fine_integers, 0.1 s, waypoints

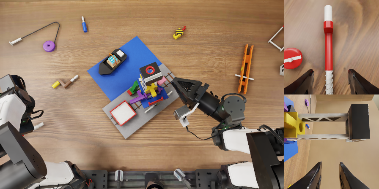R 295 -80 187, 60 80 1, 0 -2 100, 24. L 171 473 74, -26 54 -80, 88 47 3, 43. Camera 29 21 890, 31 1 -95, -1 -100 -1
29516,-8012,18673,6264,18398,18715,2358,17145,47259,7422,-13126,-22095,-4659,4315

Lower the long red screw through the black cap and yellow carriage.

29531,-8029,18711,6355,18463,18650,2342,16670,47434,6109,-12734,-21499,-4742,4267
